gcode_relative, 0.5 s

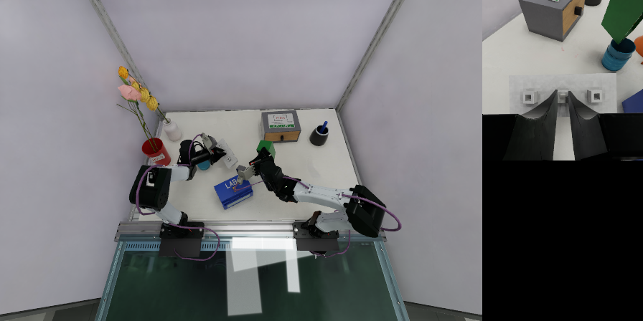R 303 -69 225, 91 34 -22, -18 -16 -97, 3. L 359 120 126, 51 -84 -18, -85 -52 0, 16. Camera -170 0 962, 50 3 -87, 0 -100 -3

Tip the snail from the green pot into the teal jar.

T1 G91 G1 X-3.4 Y2.6 Z-5.1 A-1.2 B-1.3 C0.2 S0.0
T2 G91 G1 X0.0 Y0.0 Z0.0 A0.0 B0.0 C0.0 S0.0
